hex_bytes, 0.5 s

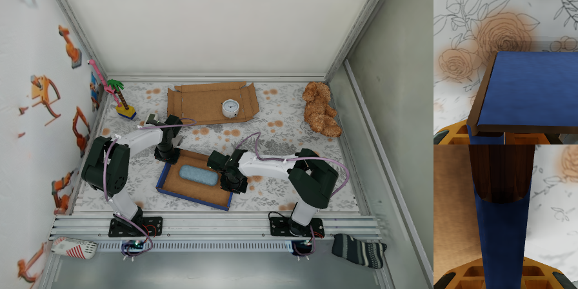R 68 914 320, 1 100 -1, 96 -1 -27, 8. L -195 916 445, -2 100 0, 96 2 -27, 8. Camera 946, 0 87 50, 100 0 0

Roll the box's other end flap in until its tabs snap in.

7FD7FC801800800800FFF8038007FA7F98027FEFFF
